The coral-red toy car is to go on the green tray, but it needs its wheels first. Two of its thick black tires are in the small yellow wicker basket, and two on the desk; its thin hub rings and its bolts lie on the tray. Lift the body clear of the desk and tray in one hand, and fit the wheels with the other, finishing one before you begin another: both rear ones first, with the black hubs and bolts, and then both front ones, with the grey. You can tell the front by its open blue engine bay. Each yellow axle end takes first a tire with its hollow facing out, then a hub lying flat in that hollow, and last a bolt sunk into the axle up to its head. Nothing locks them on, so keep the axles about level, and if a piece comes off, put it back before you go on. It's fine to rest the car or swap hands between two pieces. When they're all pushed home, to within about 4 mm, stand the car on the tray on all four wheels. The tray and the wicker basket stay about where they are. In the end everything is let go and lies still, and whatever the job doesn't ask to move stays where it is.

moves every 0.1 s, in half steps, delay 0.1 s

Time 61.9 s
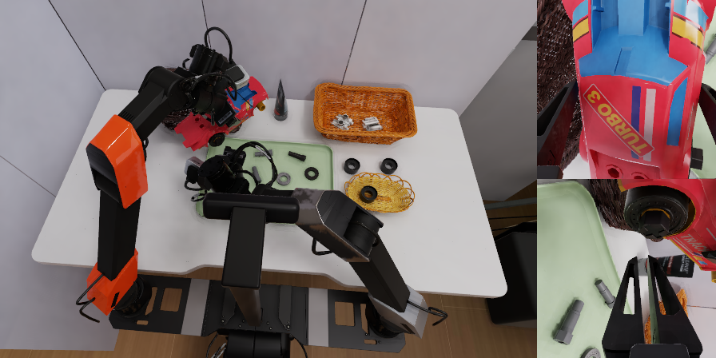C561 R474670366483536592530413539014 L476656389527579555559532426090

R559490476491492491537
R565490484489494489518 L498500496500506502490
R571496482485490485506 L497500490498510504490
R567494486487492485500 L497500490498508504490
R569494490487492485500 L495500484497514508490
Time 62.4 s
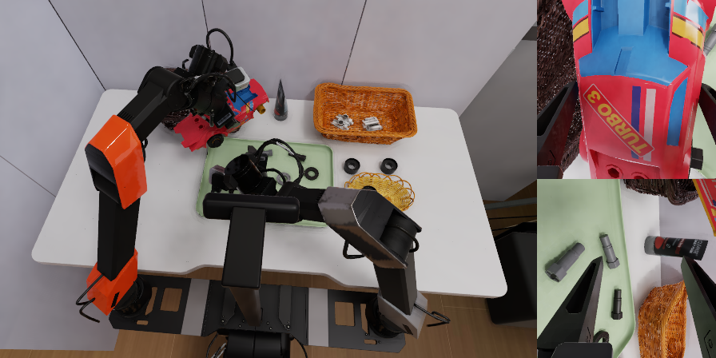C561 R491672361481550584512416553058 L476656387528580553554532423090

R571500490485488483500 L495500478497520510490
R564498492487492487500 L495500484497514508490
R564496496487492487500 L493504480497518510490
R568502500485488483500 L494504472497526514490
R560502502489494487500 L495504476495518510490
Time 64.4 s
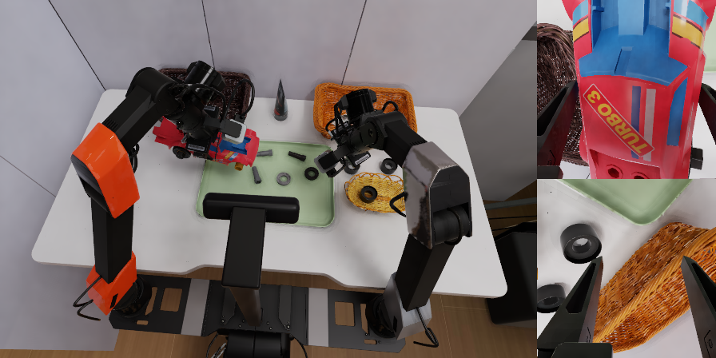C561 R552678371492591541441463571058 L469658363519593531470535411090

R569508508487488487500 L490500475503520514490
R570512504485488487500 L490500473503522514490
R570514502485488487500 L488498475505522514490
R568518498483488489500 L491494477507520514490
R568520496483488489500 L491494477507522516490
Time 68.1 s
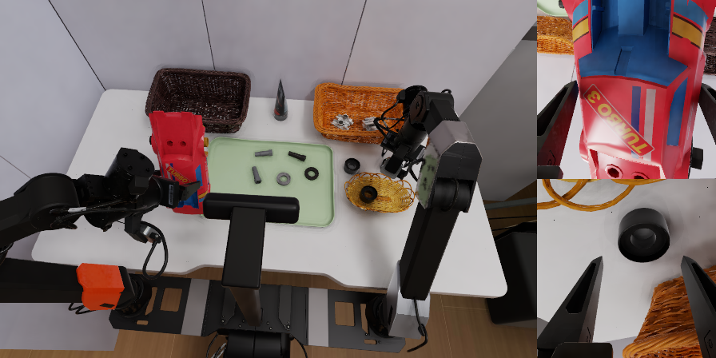C561 R589691369508599511417500556058 L454647332537567565408517535090

R502536506
R502532504
R500524502
R500512502500500500472
R500504502502500500472
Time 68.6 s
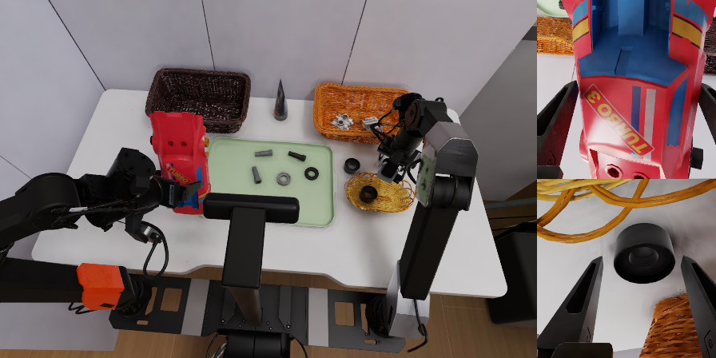C561 R589697370508599511417500556046 L454647332537567565408516535090

R500502504502500500485
R500502502500500500487
R500502502500500500487
R500502502500500500487
R500492502
R500482502
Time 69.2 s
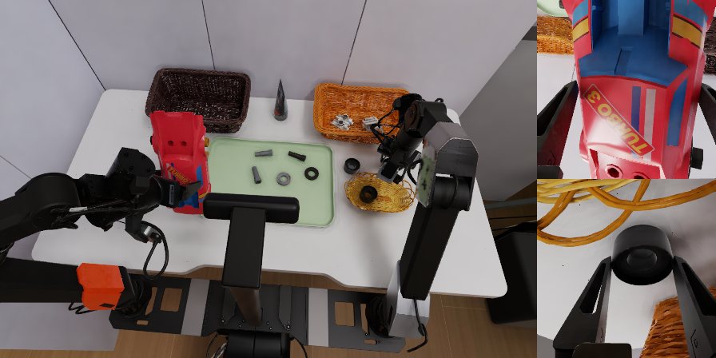C561 R589697370508599511417500556045 L454647332537567565408517535090

R500474498
R500466498
R498466496
R498468498
R498478498
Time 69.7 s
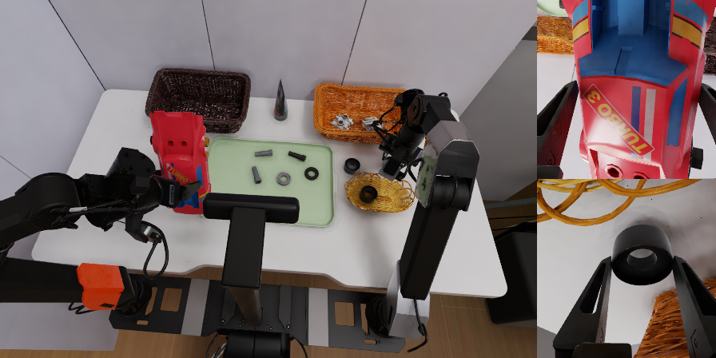C561 R589692369508599509417501556045 L454647332537567565408517535090

R500486502
R500492500
R500494500
R500494500
R500494500
R500494500
R500496500
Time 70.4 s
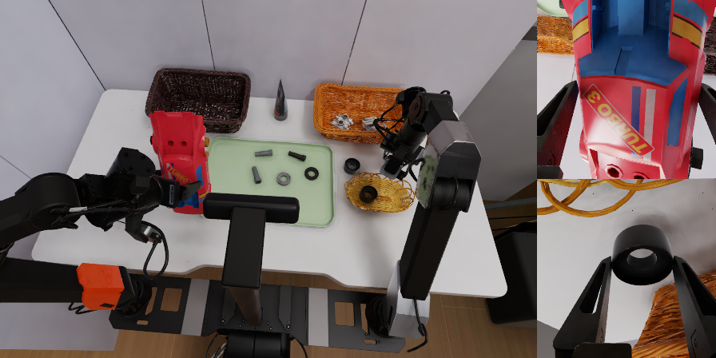C561 R589691369508599510417501556045 L454647332537567565408517535090

hold
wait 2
R484490503502504508490
R466480506503510516490
R446466509503514524490
R433460510502516530490
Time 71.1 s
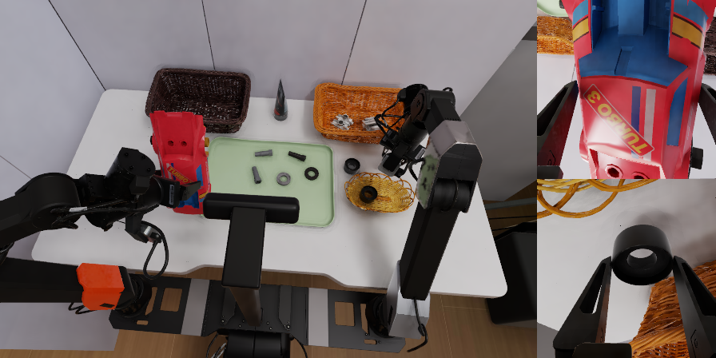C561 R584686369500599512423492563045 L454647332537567565408517535090

R430462504500516532490
R432468498498516530490
R454482497497510520490
R453482489495508520490
R442478478492514527490
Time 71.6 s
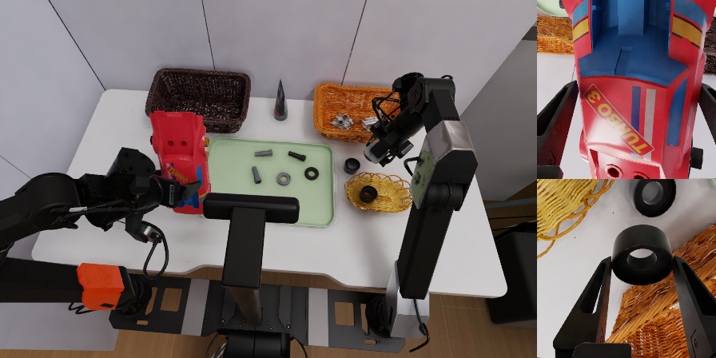C561 R571679369480597513434477572045 L454647332537567565408517535090

R453482481493508520490
R452480477493508520490
R442478470490514525490
R452482473491508519490
R452480473493508520490
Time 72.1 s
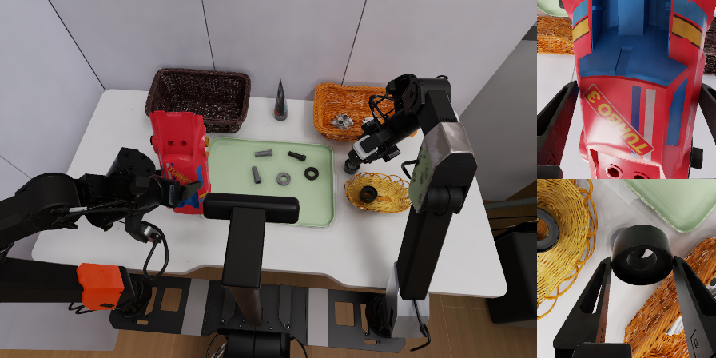C561 R558673363462592509448471581045 L454647332537567565408517535090

R444480467488514525490
R454482471491508519490
R452478471493506520490
R444474467490512527490
R452478471491508521490
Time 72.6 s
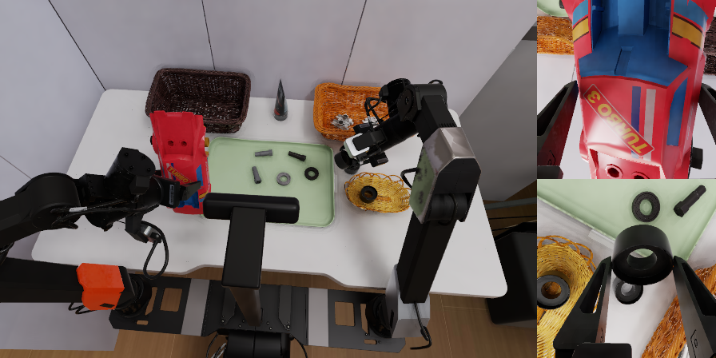C561 R545669356444583505465471589045 L454647332537567565408517535090

R452474473493508518490
R442468472492510525490
R450472473493506520490
R446466475494508524490
R432456476492512533490
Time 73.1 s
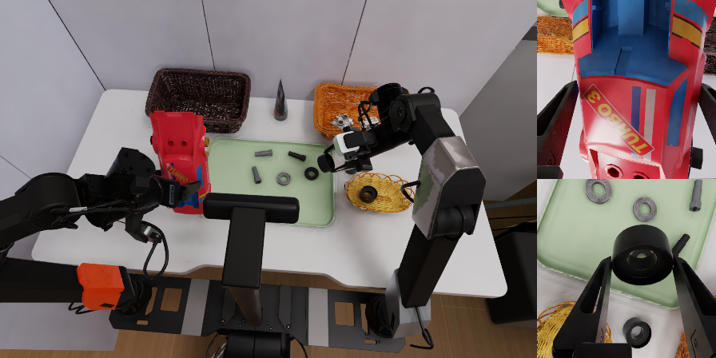C561 R533662351430572506480473594045 L454647332537567565408517535090

R420446477492510535490
R421440479494508536490
R419440483494506536490
R419442485494504536490
R417444487494502536490
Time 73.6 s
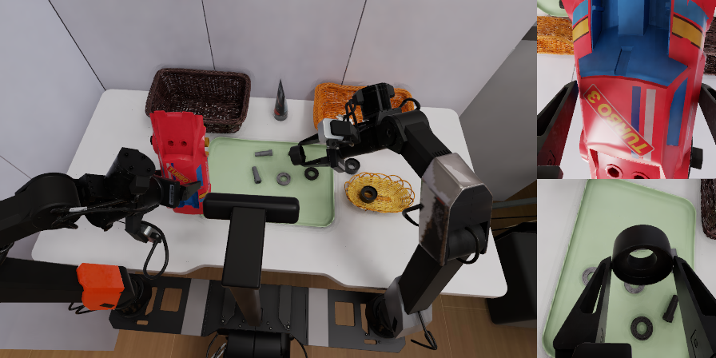C561 R513647348412547509498478598045 L454647332537567565408517535090

R417450487492502537490
R423460487492500535490
R427468487492496533490
R447482489493496522490
R445486487491496521490
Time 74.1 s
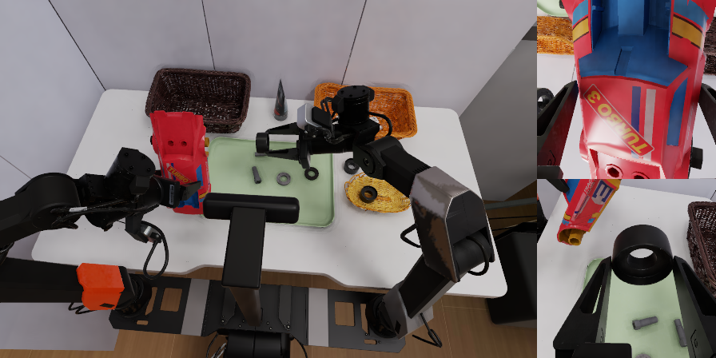C561 R496636347403521509506486599045 L454647332537567565408517535090

R441486490487498523490
R445492489491498521490
R456504495491498515490
R460506496493498510490
R466508496492498506490
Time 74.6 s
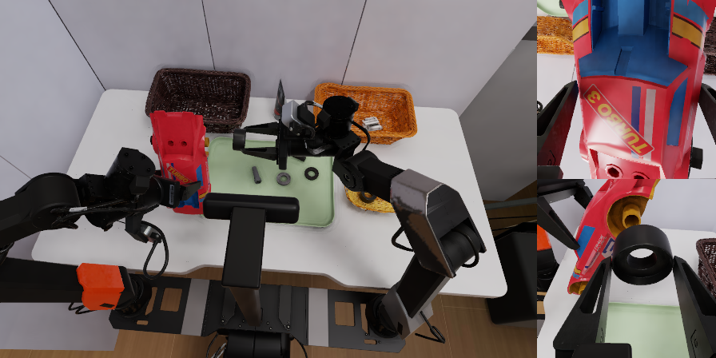C561 R484631345400504507507495600045 L454647332537567565408517535090

R472508496494498504490
R476508497494498504490
R484508499
R484512499
R484510499498500502490
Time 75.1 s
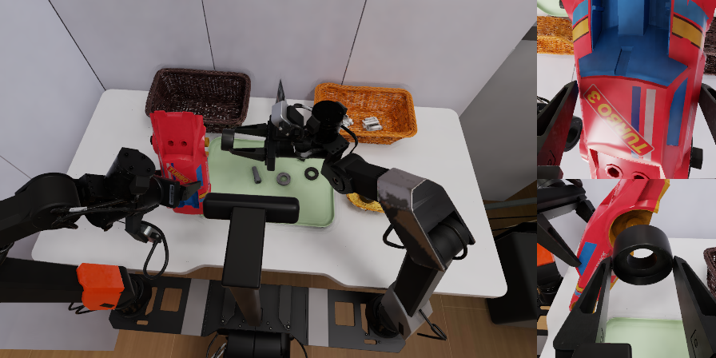C561 R480631345400501507507499600045 L454647332537567565408517535090

R480508499
R482510499
R486510499
R492506499
R496502498
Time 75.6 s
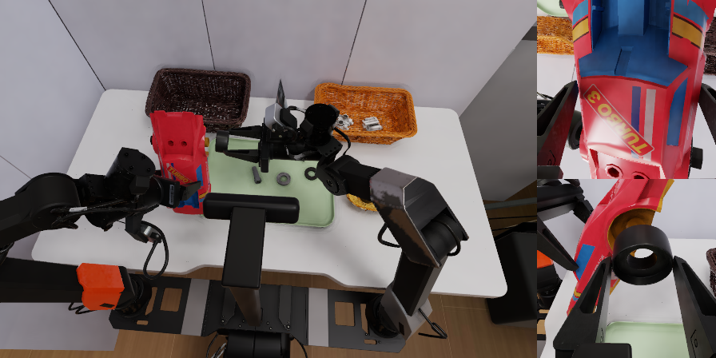C561 R477632345400501507507499600045 L454647332537567565408517535090

R496504500
R496504500
R496504498
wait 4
R494502498496500502490
R490504497494500504490
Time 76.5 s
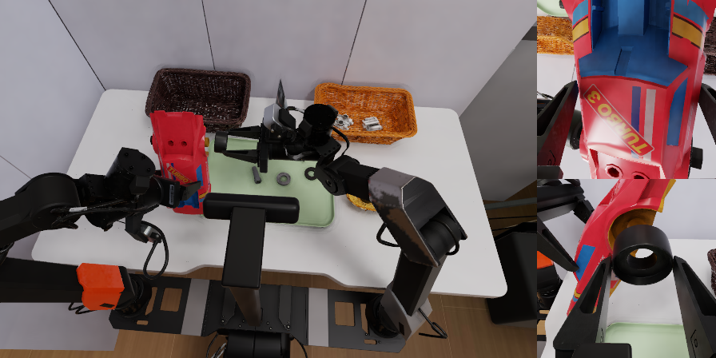C561 R476632345400499507507500600045 L454647332537567565408517535090

R486506497
R488508499
R490506501
R492504500
R494500502
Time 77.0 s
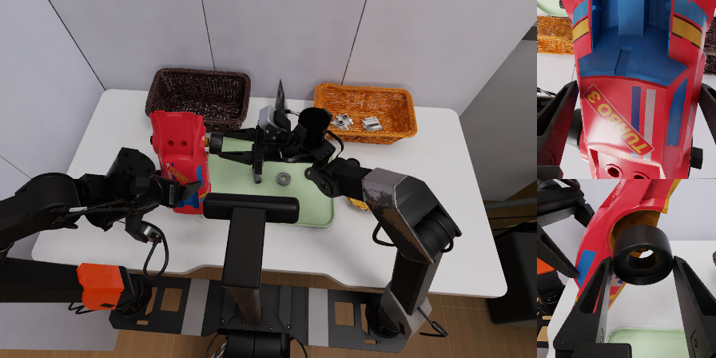C561 R474634344400499506506502600045 L454647332537567565408517535090

R498496504
R498492500
R498492494
R498494496
R496496502
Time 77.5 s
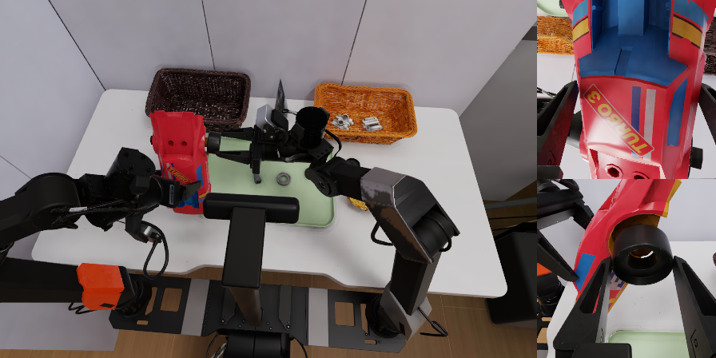C561 R473633344400499506506502600045 L454647332537567565408517535090

R494500504
R494500500
R496502500
hold
hold
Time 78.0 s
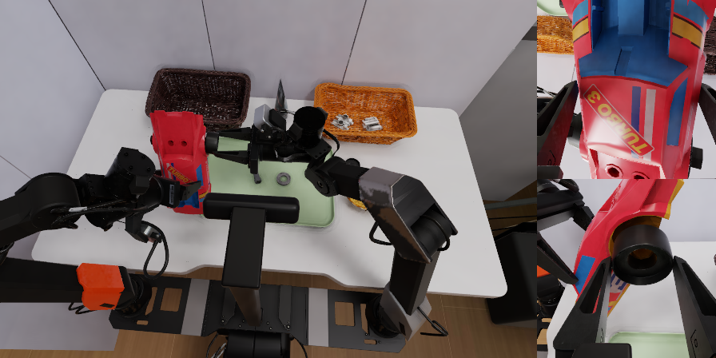C561 R472633344400499506506502600045 L454647332537567565408517535090

hold
R494498500502500494490
R490498501499500490490
R488496501499500490490
R488496501499500490490
R492498500500500494514
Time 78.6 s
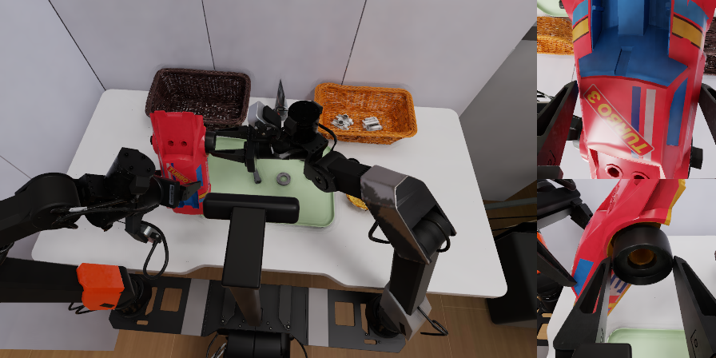C561 R470633345400506507507503600045 L454647332537567565408516535090

R496498500500500498512
R500500500502500500508
hold
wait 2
R514500499
R526498498
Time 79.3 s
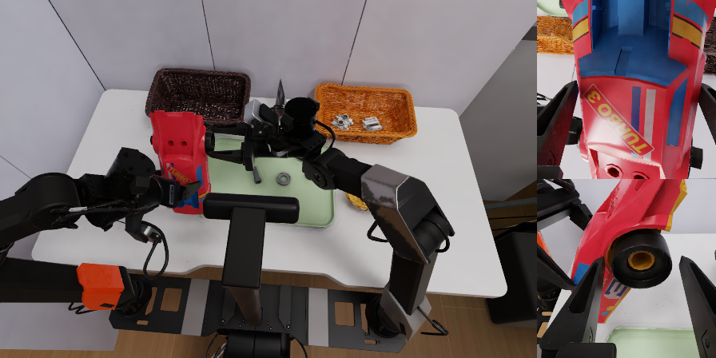C561 R469632344400506506507502600055 L454647332537567565408517535090

R522498499
R520492501
R518494499
R514498501500500500479
R508498501500500500479
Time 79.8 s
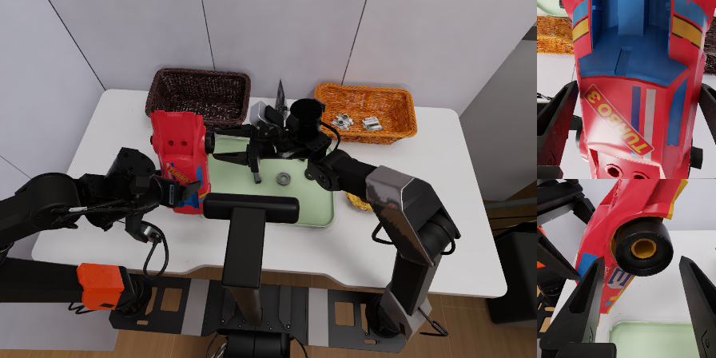C561 R472633344400507506506503600050 L454647332537567565408517535090

R506498502500500500489
R506498502
R506498502
R504496500
R496498500
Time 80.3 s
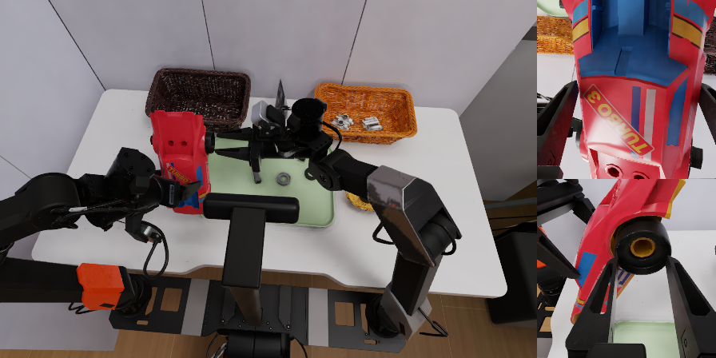C561 R473633344400507506506502600035 L454647332537567565408517535090

R488500501
R486502501
R484500501
R480504499
R484504499
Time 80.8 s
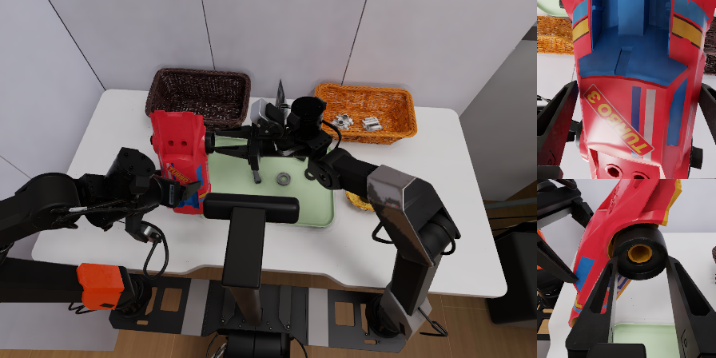C561 R471632344400506506507502600035 L454647332537567565408517535090

R488504501
R488502501
R488502499
R492502499
R494504498
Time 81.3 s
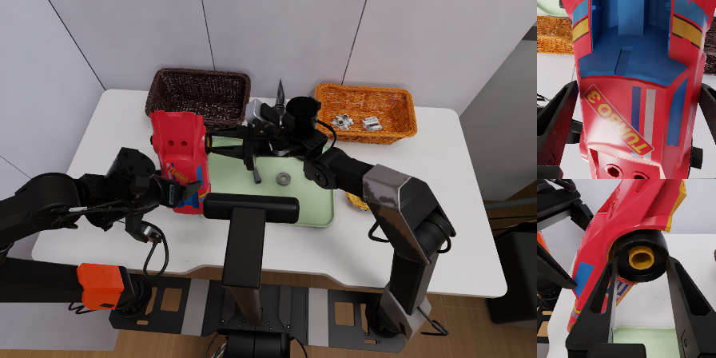C561 R470632344400506506506502600035 L454647332537567565408517535090

R494502500
R494502500
R496502498
R496504498
hold
hold
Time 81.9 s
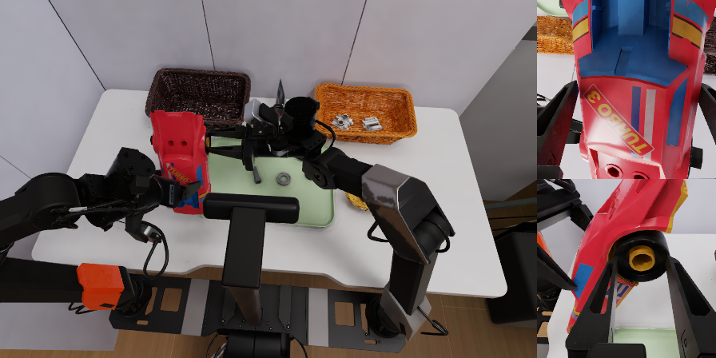C561 R469632344400507506507502600035 L454647332537567565408517535090

hold
R506500500
R514500499
R530500498502500498500
R540506498
R548514501507498490520
R548526503513498479520
R543542507512498471510
